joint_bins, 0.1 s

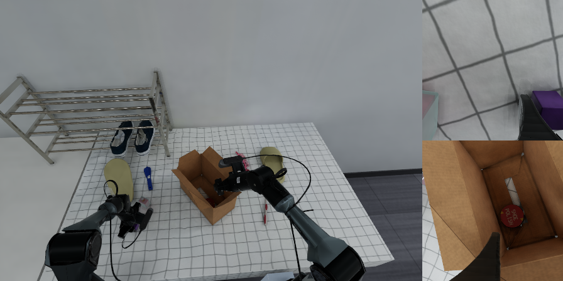R joints 28 86 -79 10 57 10, 316 -82 247, 39 38 -84, 35 -90 -24, 75. L joints -1 97 -46 -1 44 107, 259 300 19, -1 1 -100, -96 29 1, 31. Camera -73 -9 926, 67 -3 -74, -4 -100 1

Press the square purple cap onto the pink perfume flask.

128 128 128 128 128 128 194 128 128 128 128 128 128 0
